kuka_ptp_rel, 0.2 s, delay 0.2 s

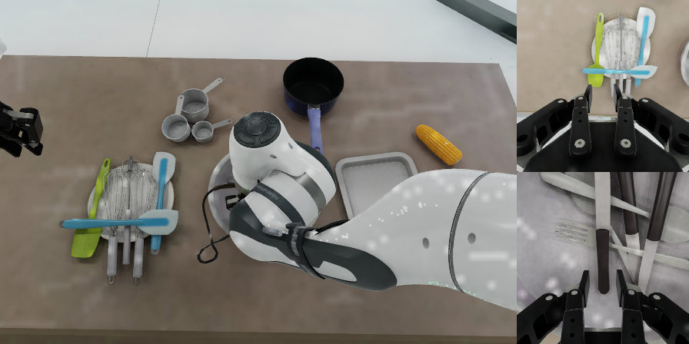R joints 31 14 14 -120 -6 134 39, 407 4 52, 0 0 -100, 18 -98 0, 34. L joints 4 -29 -8 -126 -5 100 -3, 413 390 315, 2 -2 -100, 8 -100 2, 33. Camera 143 -4 790, 45 1 -89, 3 -100 0

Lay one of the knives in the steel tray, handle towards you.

R: PTP_REL {A1 0.06, A2 0.00, A3 0.04, A4 -0.01, A5 -0.03, A6 0.13, A7 0.08}
L: PTP_REL {A1 -0.70, A2 0.06, A3 0.60, A4 -0.04, A5 0.23, A6 0.14, A7 -0.25}
L: GRIP(33.3)
